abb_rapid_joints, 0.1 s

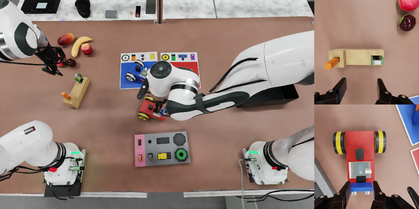R joints 37 20 29 -118 -16 136 9, 241 13 145, 4 1 -100, 93 -37 3, 43. L joints 35 -25 -37 -148 -19 127 -62, 412 516 234, 0 0 -100, 97 -26 0, 57. Camera -56 18 936, 36 1 -93, 0 -100 -2
T_ROB_R: MoveAbsJ [37.1,19.6,29.3,-118.3,-15.8,135.5,9.2], vmax, fine, tool0;
T_ROB_R: g_MoveTo 43.1;
T_ROB_L: MoveAbsJ [35.3,-24.9,-37.0,-147.7,-19.1,126.7,-62.4], vmax, fine, tool0;
T_ROB_L: g_MoveTo 57.3;

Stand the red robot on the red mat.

T_ROB_R: MoveAbsJ [39.7,28.6,28.5,-105.1,-16.5,129.3,8.5], vmax, fine, tool0;
T_ROB_R: g_MoveTo 42.5;
T_ROB_L: g_MoveTo 57.7;
